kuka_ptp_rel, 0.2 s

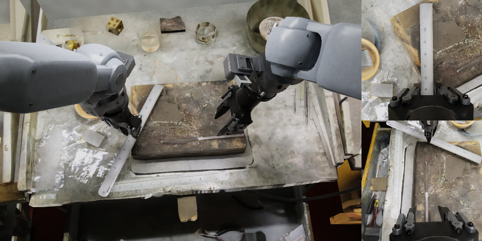R joints -126 -59 74 90 65 -17 -48, 484 -74 108, -3 38 -92, 100 8 0, 45. L joints 117 80 -48 -91 -154 37 -3, 488 142 58, 1 -5 -100, -40 -92 4, 26. Camera 152 -8 843, 43 3 -90, -2 -100 -4

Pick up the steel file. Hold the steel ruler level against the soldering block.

R: GRIP(45.0)
L: PTP_REL {A1 0.12, A2 0.82, A3 -0.68, A4 -0.09, A5 -0.67, A6 -0.33, A7 -1.41}
L: GRIP(0.0)
